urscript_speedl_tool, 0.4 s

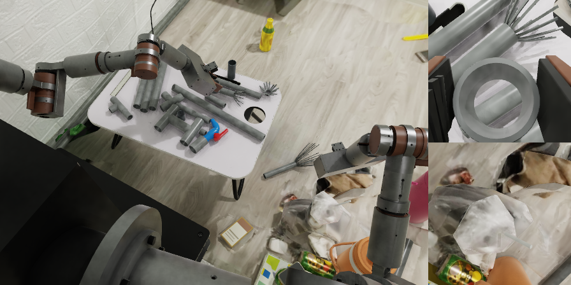R 333 736 356, 12 96 27, 97 -18 18, 72. L 2 741 662, 58 78 23, 38 -1 -93, 35. Camera 1080, 0 86 51, 100 0 0

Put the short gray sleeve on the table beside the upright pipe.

speedl(in_tool([0.000, 0.000, 0.000, 0.00, 0.00, 0.00]), a=5) # right
rq_move(1) # right
speedl(in_tool([0.025, -0.269, 0.046, 0.51, -0.02, -0.65]), a=5) # left
rq_move(255) # left
